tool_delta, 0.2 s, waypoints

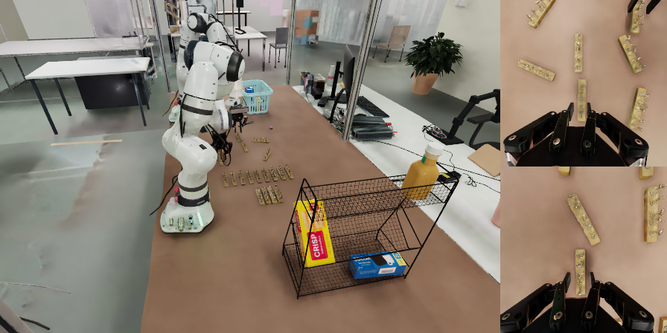R -165 841 1309, 1 100 -1, 99 -1 17, 46. L -77 815 1602, 4 98 -18, -97 -1 -25, 34. Camera 865, 0 57 82, 100 0 0

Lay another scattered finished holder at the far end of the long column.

R507500508501501501501 L498502471500498503499
